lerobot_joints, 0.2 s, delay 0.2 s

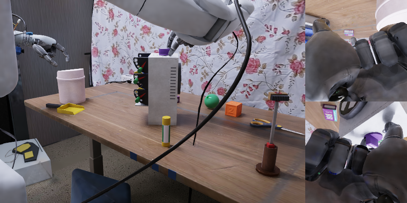R joints 3 -33 -43 -61 -2 49 56, 588 -35 283, -19 29 -94, -73 -68 -7, 49, tips -63 -139 231, -60 -198 231, -25 -142 131, -7 -151 124, 12 -154 121. L joints 117 43 -52 -118 5 -23 -18, 362 402 221, 23 -45 -87, 96 27 12, 58, tips -60 132 229, -61 203 228, -20 145 129, -1 149 124, 18 154 119. Camera -250 -674 394, 72 63 -28, 66 -75 0
{"right_j1.pos": 3.4, "right_j2.pos": -32.5, "right_j3.pos": -43.0, "right_j4.pos": -60.6, "right_j5.pos": -2.1, "right_j6.pos": 48.6, "right_j7.pos": 55.7, "right_grip.pos": 51, "right_thumb_x.pos": -62.6, "right_thumb_y.pos": -138.9, "right_thumb_z.pos": 231.4, "right_index_x.pos": -59.7, "right_index_y.pos": -197.6, "right_index_z.pos": 231.4, "right_middle_x.pos": -25.4, "right_middle_y.pos": -142.3, "right_middle_z.pos": 130.9, "right_ring_x.pos": -7.1, "right_ring_y.pos": -150.6, "right_ring_z.pos": 123.7, "right_little_x.pos": 12.3, "right_little_y.pos": -154.4, "right_little_z.pos": 120.8, "left_j1.pos": 116.9, "left_j2.pos": 42.9, "left_j3.pos": -52.1, "left_j4.pos": -118.3, "left_j5.pos": 5.2, "left_j6.pos": -22.5, "left_j7.pos": -18.0, "left_grip.pos": 61, "left_thumb_x.pos": -60.0, "left_thumb_y.pos": 132.0, "left_thumb_z.pos": 228.7, "left_index_x.pos": -60.8, "left_index_y.pos": 202.9, "left_index_z.pos": 228.3, "left_middle_x.pos": -20.3, "left_middle_y.pos": 145.4, "left_middle_z.pos": 129.0, "left_ring_x.pos": -1.0, "left_ring_y.pos": 148.7, "left_ring_z.pos": 123.5, "left_little_x.pos": 18.0, "left_little_y.pos": 153.6, "left_little_z.pos": 118.7}

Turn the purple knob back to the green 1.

{"right_j1.pos": 6.1, "right_j2.pos": -33.0, "right_j3.pos": -42.4, "right_j4.pos": -62.2, "right_j5.pos": 1.7, "right_j6.pos": 45.9, "right_j7.pos": 59.6, "right_grip.pos": 54, "right_thumb_x.pos": -62.4, "right_thumb_y.pos": -139.4, "right_thumb_z.pos": 231.4, "right_index_x.pos": -59.4, "right_index_y.pos": -196.8, "right_index_z.pos": 231.3, "right_middle_x.pos": -25.5, "right_middle_y.pos": -142.4, "right_middle_z.pos": 130.7, "right_ring_x.pos": -7.0, "right_ring_y.pos": -150.6, "right_ring_z.pos": 123.8, "right_little_x.pos": 12.3, "right_little_y.pos": -154.4, "right_little_z.pos": 120.8, "left_j1.pos": 116.9, "left_j2.pos": 42.9, "left_j3.pos": -52.1, "left_j4.pos": -118.3, "left_j5.pos": 5.2, "left_j6.pos": -22.5, "left_j7.pos": -18.0, "left_grip.pos": 60, "left_thumb_x.pos": -60.4, "left_thumb_y.pos": 131.1, "left_thumb_z.pos": 228.7, "left_index_x.pos": -60.8, "left_index_y.pos": 202.9, "left_index_z.pos": 228.3, "left_middle_x.pos": -20.3, "left_middle_y.pos": 145.5, "left_middle_z.pos": 129.0, "left_ring_x.pos": -1.0, "left_ring_y.pos": 148.7, "left_ring_z.pos": 123.5, "left_little_x.pos": 18.0, "left_little_y.pos": 153.6, "left_little_z.pos": 118.7}
